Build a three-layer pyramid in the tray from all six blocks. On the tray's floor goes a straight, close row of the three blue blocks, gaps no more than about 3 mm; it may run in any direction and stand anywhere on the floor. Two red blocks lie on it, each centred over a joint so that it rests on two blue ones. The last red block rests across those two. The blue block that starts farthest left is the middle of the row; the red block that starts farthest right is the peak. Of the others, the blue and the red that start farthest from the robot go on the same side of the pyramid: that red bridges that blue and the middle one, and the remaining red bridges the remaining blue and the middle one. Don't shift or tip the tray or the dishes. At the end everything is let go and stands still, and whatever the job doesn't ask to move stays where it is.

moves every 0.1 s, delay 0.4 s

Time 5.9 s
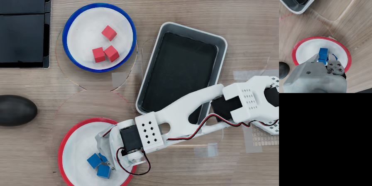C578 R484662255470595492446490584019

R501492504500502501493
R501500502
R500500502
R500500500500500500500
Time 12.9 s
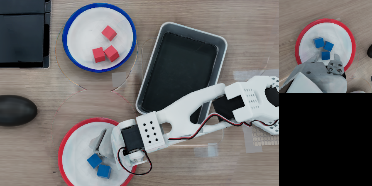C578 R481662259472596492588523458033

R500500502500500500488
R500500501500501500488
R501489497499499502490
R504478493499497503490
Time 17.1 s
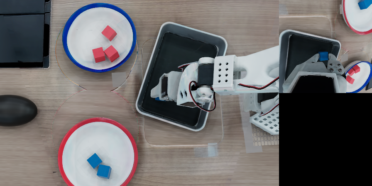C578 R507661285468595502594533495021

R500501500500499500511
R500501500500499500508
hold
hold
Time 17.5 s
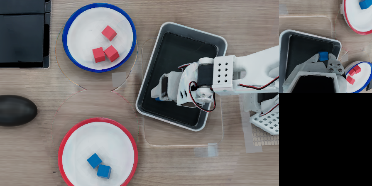C578 R507662285468595502594532495021

hold
hold
R498488501500499502500
R496477501501498504500
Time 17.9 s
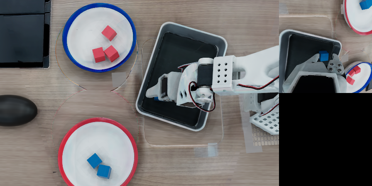C578 R507662285468595502595532496030

R494479493502491503500
R493485486503484501500
R493491483503482500500
R491492483503482501500
R491494484503483501500
R492495484503483501500
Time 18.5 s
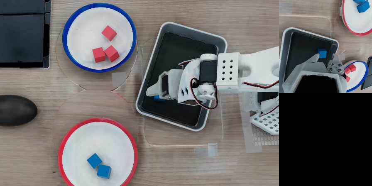C578 R506657284468595501595532503030

R492495483503483501500
R491496483503483501500
R491497482503483500500
R492497482503483500500
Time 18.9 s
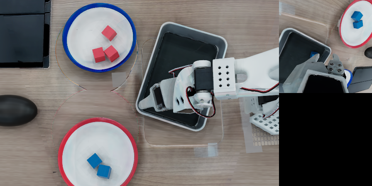C578 R503654279465594498590534527030

R492497482504483501500
R491497482504483501500
R491498482504483501500
R491498481504483501500
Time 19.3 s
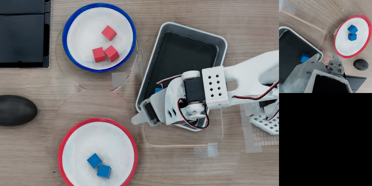C578 R499652273465593495581533548030

R491498481504484501500
R491499481504484502500
R491500481504483501500
R491500481504483501500
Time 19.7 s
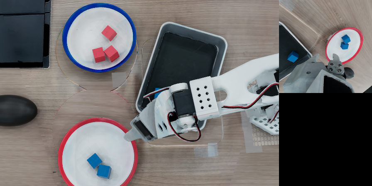C578 R495651267464593492567532567030

R491500482504485501500
R493501483503487501500
R495501486502489501500
R498500491501494500500
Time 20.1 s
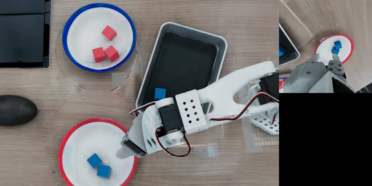C578 R491651260463592490549529582030

R498500492501495500500
R498501492502494500500
R498501491502493500500
R497501491501494501500
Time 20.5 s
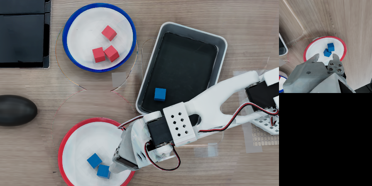C578 R488651255463592488535526590030

R497501491501494501500
R497500492501494501500
R500500495501496500500
R501500497
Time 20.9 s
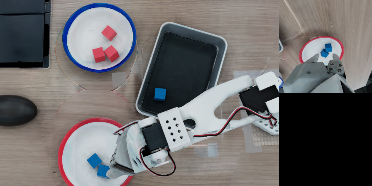C578 R486652253463592487529524593030

R501499497
R502499497
R502499497
R501498497
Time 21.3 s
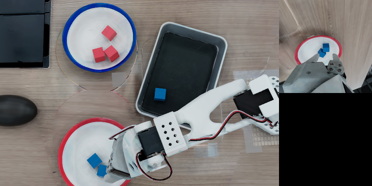C578 R485652251463592487524523594030

R501499497
R500499498
hold
hold
hold
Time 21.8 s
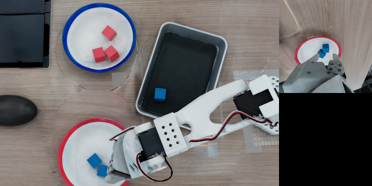C578 R486652251463592487523523595030

R497505498
R493512497500498501500
R492517497501497500500
R492517496501497500500
R491517501501500500500
R490518508500503500500
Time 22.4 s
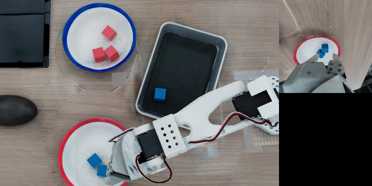C578 R485654250464592487522523595030

R492512506
R497506500
R497502500500500501478
R498501501500500501478
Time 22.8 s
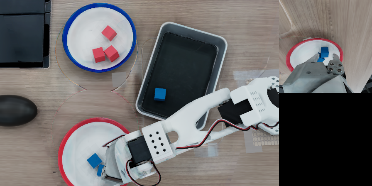C578 R482660249465593487520521596030

R498500501500501501485
R498500502500501500491
R499500502500501500491
R499500502500501501491
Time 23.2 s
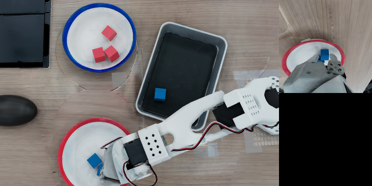C578 R482663249465593487520520596021

R500490504499501501490
R501479506499502503490
R504472509498503503490
R506469511498503504490
